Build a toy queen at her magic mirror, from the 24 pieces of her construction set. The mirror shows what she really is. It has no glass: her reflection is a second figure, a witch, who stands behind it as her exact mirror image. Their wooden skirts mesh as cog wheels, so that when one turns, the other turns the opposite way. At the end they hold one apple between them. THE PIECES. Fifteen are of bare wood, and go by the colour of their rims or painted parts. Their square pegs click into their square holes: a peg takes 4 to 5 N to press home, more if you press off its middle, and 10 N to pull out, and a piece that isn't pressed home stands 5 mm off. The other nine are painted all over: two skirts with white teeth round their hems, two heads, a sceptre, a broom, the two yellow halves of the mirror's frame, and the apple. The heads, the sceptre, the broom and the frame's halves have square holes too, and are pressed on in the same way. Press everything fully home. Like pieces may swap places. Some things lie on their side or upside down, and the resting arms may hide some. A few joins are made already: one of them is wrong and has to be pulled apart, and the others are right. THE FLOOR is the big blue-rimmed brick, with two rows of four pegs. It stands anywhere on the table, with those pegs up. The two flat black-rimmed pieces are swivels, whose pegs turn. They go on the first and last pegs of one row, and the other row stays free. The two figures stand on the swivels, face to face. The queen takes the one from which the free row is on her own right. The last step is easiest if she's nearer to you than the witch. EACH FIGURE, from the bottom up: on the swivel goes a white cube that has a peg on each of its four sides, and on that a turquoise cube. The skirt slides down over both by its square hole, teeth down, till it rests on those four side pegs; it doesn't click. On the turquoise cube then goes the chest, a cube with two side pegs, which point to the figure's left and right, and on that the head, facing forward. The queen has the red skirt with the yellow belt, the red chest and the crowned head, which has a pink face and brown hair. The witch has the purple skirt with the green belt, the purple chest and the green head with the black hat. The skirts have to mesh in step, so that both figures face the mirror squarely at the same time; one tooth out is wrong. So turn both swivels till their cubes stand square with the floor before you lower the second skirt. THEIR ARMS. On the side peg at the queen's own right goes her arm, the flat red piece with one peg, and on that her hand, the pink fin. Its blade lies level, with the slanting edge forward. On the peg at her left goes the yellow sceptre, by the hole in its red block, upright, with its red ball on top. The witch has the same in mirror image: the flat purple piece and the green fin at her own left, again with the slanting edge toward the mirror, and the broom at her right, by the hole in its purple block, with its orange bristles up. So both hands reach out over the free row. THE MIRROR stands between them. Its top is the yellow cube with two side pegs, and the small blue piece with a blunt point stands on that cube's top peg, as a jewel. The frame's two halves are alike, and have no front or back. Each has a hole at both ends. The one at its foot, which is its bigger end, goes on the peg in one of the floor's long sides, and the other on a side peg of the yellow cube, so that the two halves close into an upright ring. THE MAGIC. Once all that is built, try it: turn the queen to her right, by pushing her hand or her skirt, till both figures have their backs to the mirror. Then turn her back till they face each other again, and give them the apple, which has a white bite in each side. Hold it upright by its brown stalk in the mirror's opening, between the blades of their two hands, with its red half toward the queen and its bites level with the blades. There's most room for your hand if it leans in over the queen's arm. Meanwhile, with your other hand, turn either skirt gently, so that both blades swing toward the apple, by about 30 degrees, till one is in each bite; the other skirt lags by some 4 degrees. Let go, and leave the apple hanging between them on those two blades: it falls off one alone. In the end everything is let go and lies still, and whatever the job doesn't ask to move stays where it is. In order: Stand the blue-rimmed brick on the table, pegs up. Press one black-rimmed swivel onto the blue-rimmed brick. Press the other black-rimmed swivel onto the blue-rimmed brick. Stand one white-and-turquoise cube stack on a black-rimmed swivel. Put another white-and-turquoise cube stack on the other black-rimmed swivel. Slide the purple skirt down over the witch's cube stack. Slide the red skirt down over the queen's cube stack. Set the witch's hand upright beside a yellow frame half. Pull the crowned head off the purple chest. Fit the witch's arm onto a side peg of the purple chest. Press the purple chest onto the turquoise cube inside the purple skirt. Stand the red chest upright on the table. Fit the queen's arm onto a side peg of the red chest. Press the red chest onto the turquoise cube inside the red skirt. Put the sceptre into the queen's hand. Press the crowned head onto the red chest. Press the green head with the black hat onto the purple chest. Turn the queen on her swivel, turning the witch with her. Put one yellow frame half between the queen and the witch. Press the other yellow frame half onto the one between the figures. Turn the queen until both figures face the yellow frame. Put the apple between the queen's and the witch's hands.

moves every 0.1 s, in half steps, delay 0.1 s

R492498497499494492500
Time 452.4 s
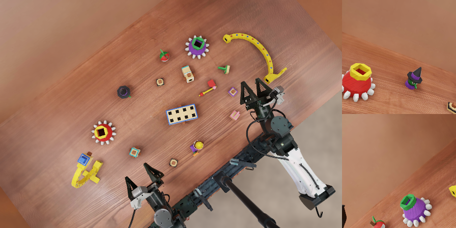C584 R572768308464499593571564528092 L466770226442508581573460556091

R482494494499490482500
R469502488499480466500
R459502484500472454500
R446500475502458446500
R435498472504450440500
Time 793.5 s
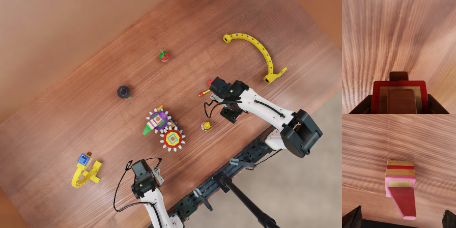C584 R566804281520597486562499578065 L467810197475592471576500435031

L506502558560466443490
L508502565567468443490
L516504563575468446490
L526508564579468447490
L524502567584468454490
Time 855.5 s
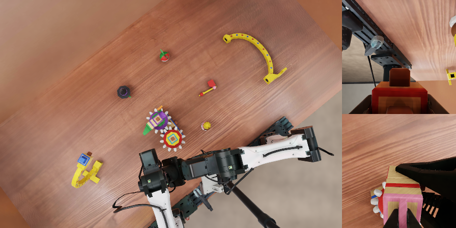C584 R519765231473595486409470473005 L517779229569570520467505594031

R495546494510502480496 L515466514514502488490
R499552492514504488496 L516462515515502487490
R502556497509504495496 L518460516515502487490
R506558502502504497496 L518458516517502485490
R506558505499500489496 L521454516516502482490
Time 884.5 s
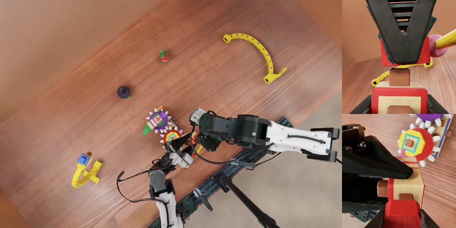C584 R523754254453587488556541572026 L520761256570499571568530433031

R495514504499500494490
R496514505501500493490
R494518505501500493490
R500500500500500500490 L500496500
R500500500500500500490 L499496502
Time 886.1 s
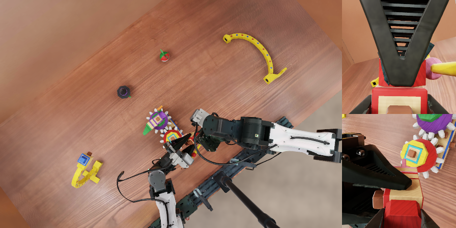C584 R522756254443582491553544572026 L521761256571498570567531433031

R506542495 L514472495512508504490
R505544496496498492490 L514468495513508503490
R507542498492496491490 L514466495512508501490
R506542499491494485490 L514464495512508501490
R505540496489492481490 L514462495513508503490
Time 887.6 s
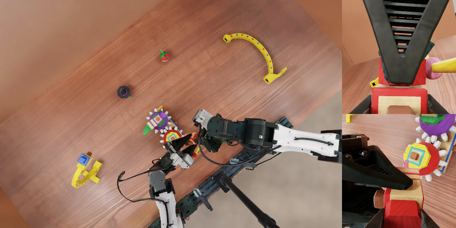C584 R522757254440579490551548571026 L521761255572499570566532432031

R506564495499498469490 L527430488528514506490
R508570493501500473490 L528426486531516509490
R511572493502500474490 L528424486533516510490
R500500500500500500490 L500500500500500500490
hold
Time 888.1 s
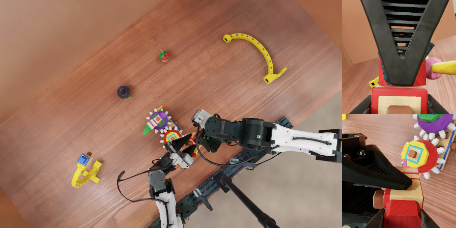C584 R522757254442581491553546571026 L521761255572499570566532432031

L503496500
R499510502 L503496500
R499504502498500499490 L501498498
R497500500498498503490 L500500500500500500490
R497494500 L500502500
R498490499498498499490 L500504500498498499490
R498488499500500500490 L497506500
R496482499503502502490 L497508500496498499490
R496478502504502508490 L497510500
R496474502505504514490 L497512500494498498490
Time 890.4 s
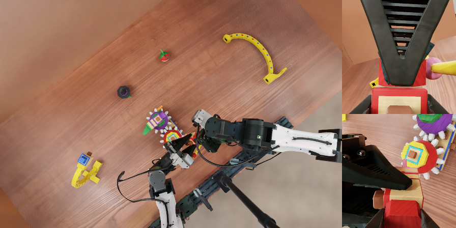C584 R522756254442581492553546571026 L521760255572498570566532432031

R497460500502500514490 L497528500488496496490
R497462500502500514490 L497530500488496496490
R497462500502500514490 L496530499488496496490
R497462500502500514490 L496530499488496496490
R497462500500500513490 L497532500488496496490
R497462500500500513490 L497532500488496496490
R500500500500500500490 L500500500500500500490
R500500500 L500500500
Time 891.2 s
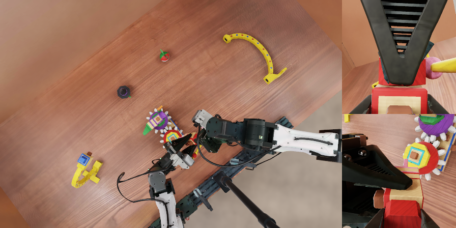C584 R522755254441580492552546572026 L521759255572498570566534433031

hold
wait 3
R500500500500500500514 L496490502500496503490
R500500500500500500510 L492476504502492504490
R503472502499500507508 L484478508498488506490
R511448506503502512500 L477482513493482509490
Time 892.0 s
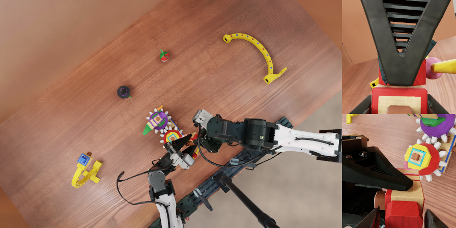C584 R522753254439579492551547572035 L521758255571501570567531432031

R525442520503508510500 L472498514485476513490
R535448527502512507500 L466508514482474516490
R545456550502522504500 L461516515480472522490
R552466566502528501500 L459512516479474527490
R559466587502540501500 L455518518473480532490
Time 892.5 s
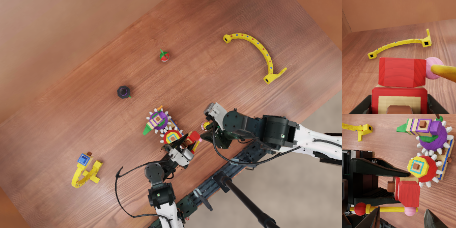C584 R529739261432573500555551566035 L517763255562524575574516434031

R561462598503546502500 L454528520466484534490
R559466594506544502500 L453532522461490541490
R553474585504540501500 L451538520457496542490
R541488565502532497500 L451538518454506546490
R531496552501524496500 L452540516452514546490
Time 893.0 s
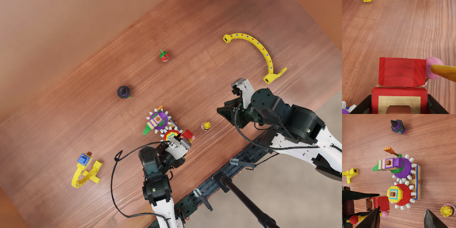C584 R540729280431568525570553548035 L510770255551562559575502434031

R517508531498512493500 L455546513458522544490
R508518516496506492500 L459554511464526540490
R499538507493500487500 L472566501474524530490
R495554506491500483500 L479574494480522522490
R495554506491500483500 L489568484486516515490
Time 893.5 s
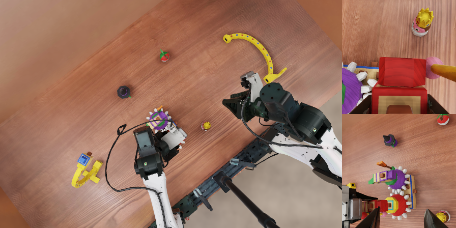C584 R543727283432567530572554544035 L503779255541585533567497425031

R497552508491500483500 L498562480488512509490
R498550509491500483500 L503548480489508504490
R499548507492500484500 L505540484490506500490
R499546504491500485500 L506528489493504499490
R499544504493500487500 L506524492494504498490
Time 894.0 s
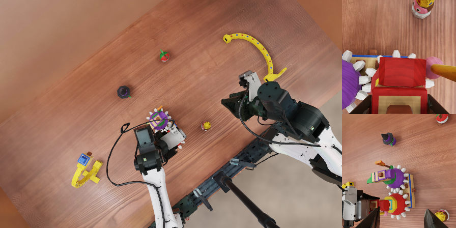C584 R542728284433568529573553544035 L501783254539587530564498423031

R499544504491500485500 L506524492494502498490
R499544504491500485500 L506524492494502498490
R499544504493500487500 L506524492494502498490
R499544504493500487500 L506524492494502498490
R499544504493500487500 L507524491494502498490
R499544504493500487500 L507522491494502498490
R500544503493500487500 L505516494
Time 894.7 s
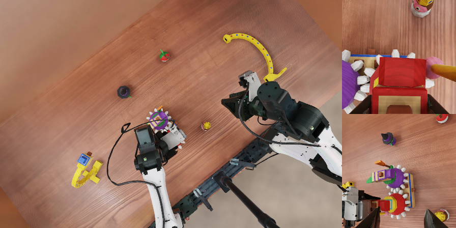C584 R542729284434569528573553543035 L502785254539587529564497423031

R499536504494500488500 L504512495
R500522503496500492500 L504512495
R502518504498500493500 L504512495
R503518502498502493500 L504512495
R503516502498502493500 L504512495
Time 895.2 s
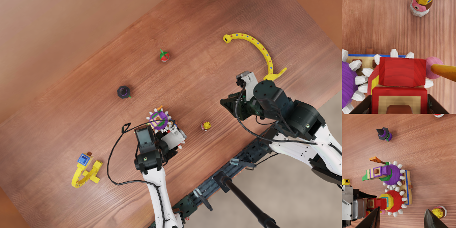C584 R542731284435571527574551543035 L502785253539587529563497423031

R503518502498502493500 L502510497
R503516502496502495500 L503504500
R503516502496502495500
R502516501496502495500
R502516501498502493500
R503516502498502493500
R502516504496502495500
R502516504496502495500
R502516501496502495500
R503516502498502493500
R502516504498502493500
R502516504496502495500
R500516503496502495500
R500516503496502495500 L498500503503506502490
R502516504498502493500 L497500508506510505490
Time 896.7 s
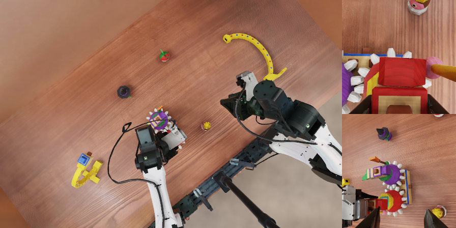C584 R542731284435571527574551543035 L502786253539588527563496422031

R503516502498502493500 L497504508505508504490
R502516504496502495500 L497506508502506501490
R500516503496502495500 L496508505
R500516503496502495500 L496508505498502499490
R500516503498502493500 L498504503
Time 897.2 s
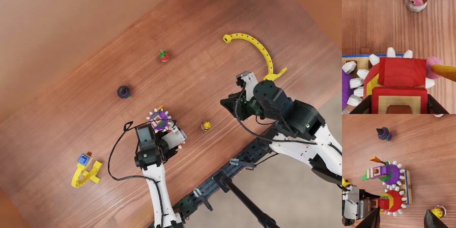C584 R542731284435571527574551543035 L502789253540588525559496420031

R500516503498502493500 L496506505498500499490
R502516504496502495500 L498506503
R502516504496502495500 L498510503496498499490
R502516501496502495500 L500500500500500500490
R502516501496502495500
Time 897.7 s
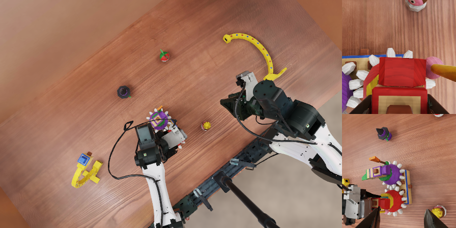C584 R542732284435571527574551543035 L502789254540588525559496419031

R503516502496502495500 L500498500
R503516502498502493500
R502516501498502493500 L498500499
R503516502496502495500
R502516504496502495500 L494504501498500503490
R502516504496502495500 L490508500498498506490
R502516501496502495500 L489508501498498506490
R502516501496502495500 L487510500498498506490
R502516504498502493500 L486510499498496506490
R503516502496502495500 L486508502498498506490
R503516502496502495500 L492504504500498503490
R500516503496502495500 L489506504502498504490
R502516501498502493500 L486504505502498507490
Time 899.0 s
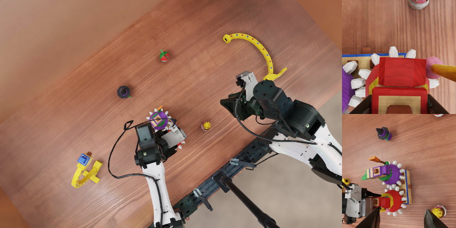C584 R542732284435571527574551543035 L501790254539588525559497419031

R502516501496502495500 L483506499499496507490
R502516504496502495500 L481508495497496508490
R502516504496502495500 L489508494496496505490
R502516501496502495500 L498506493496498502490
R502516501496502495500 L502504491496500499490
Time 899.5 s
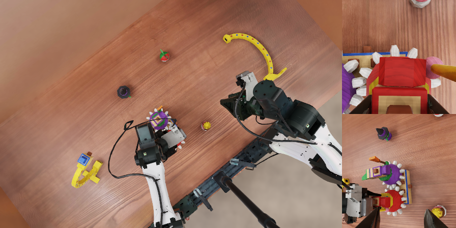C584 R542732284435571527574551543035 L501790254539589525559497420031

R503516502498502493500 L501506488494500498490
R502516504496502495500 L501508486491500498490
R502516504496502495500 L500508487493498499490
R502516501496502495500 L499506492
R502516501496502495500 L500506490
R502516501498502493500 L500506490
R500516503496502495500 L500506490
R502514504496502495500 L499506489
R502516504496502495500 L499506489
R502516501496502495500 L500506490
R502516501496502495500 L500506490
R502516501498502493500 L500506490
R502516501496502495500 L499506489
R502516504496502495500 L499506489
R502514504496502495500 L499506492
R502516501496502495500 L499506492
R502516501496502495500 L499506492
R502516501496502495500 L499506492
R502516501496502495500 L499506492
R502516501498502493500 L499506492
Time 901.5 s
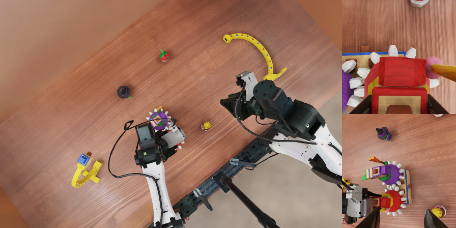C584 R542732284436572527575551543035 L501791254539589525559496419031

R502512504 L499506492
R502510504 L499506492
R500506503 L498504493
R500506503 L499504494
R502506504 L499504494
R502506504 L499504494
R500506503 L499504494
R502506501 L496504495502500501490
R502506504 L495504496509500502490
R502506504 L495510494506500502490
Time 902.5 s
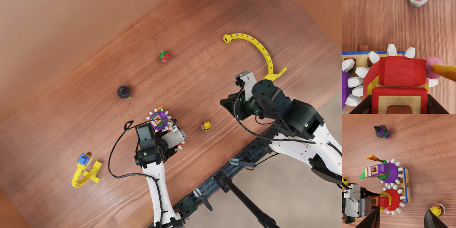C584 R542733284436573526575551542035 L501791254539589526559497420031

R500506503 L496512489500500503490
R500506503 L496516489
R500506503 L495520486495500504490
R502506504 L492526484491500505490
R502506504 L494528482488500506490
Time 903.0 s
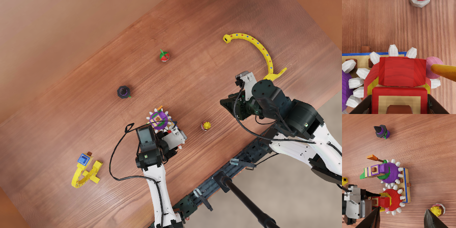C584 R542733284436573526575551542035 L502791253538588527559499420031

R500506503 L492532481486500505490
R502506501 L492536478485498503490
R500506503 L490540477485498503490
R502506504 L490544474484498505490
R502506504 L489546471482500504490
R500506503 L490550467481498505490
R500506503 L488554463479498507490
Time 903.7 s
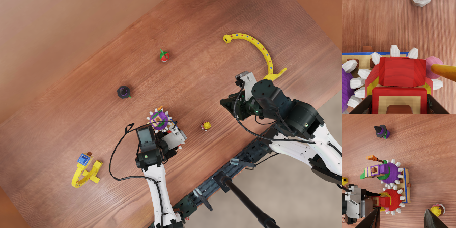C584 R542733284436573526575551542035 L501792253538588528559500420031

R502506504 L487556462477498510490
R502506504 L486560459473498512490
R500506503 L486560459473498512490
R502506501 L483564457469498511490
R500506503 L500500500500500500490
R502506504
R502506504 L499506494
R500506503 L498506493
R502506501 L498498496500490503490
R500506503 L497488498505480504490
R502506504 L497490498503462502490
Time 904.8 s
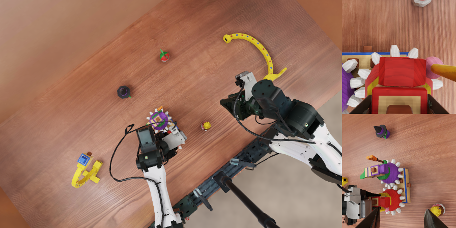C584 R542733284436573526575551542035 L501792253537588530562501422031

R502506504 L496490499500448503490
R500506503 L494492501498438499490
R502506501 L493492502497432498490
R500506503 L493492502498430496490
R502506504 L493494502498428496490
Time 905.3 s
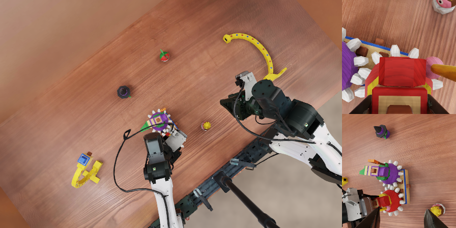C584 R542733284436573526575551542035 L502792252523588541584502446031

R502506504 L490494503498426496490
R500506503 L490494503499424494490
R500506503 L490494503499424494490
R502506504 L489494501501424496490
R502506504 L488492509501424496490
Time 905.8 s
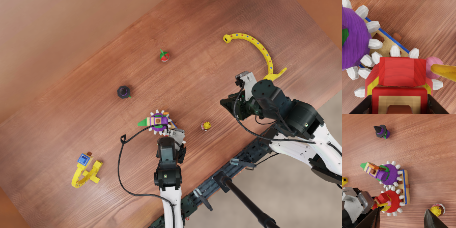C584 R542733284436573526575551542035 L502792252505589546599501487031

R500506503 L488488516504424495490
R502506501 L488484519505424496490
R500506503 L490482523506426495490
R502506504 L491484521506426495490
R502506504 L492484519508426496490
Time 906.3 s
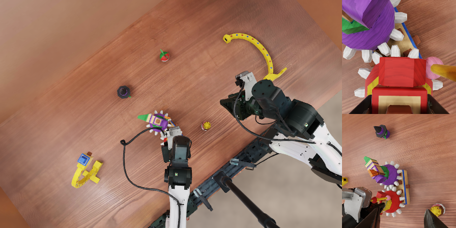C584 R542733284436573526575551542035 L501792253486589543595501530031

R500506503 L494486518508426496490
R502506501 L494486518510426497490
R500506503 L494486518510426497490
R502506504 L495488516511426496490
R502506504 L495490516512426497490
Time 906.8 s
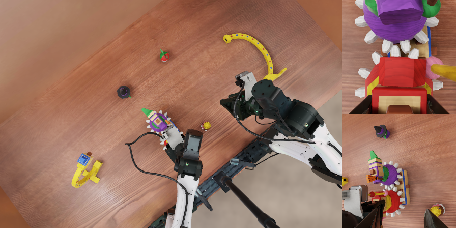C584 R542733284436573526575551542035 L501792253468590531573502568031

R500506503 L498490516511426499490
R502506501 L498492516511426499490
R500506503 L498492516511428499490
R502506504 L499494514512428497490
R502506504 L501496516513430500490
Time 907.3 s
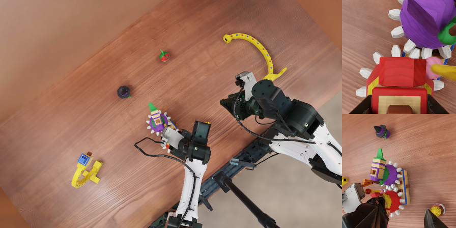C584 R542733284436573526575551542035 L500792252457589514536503593031

R500506503 L501496516513430500490
R500506503 L499498514511430499490
R502506504 L501498516511440499490
R502506504 L502498517511452499490
R500506503 L502498517510468497490
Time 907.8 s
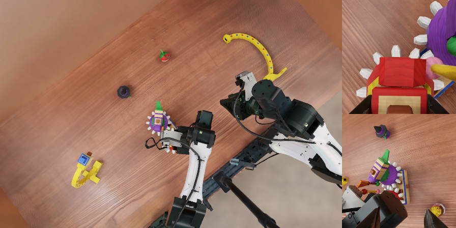C584 R542733284436573526575551542035 L501792252453588497499502600031

R500506503 L501498516510480497490
R500506503 L498504509504490498490
R502506504 L496510499500494497490
R502506504 L497510500
R500506503 L497510500
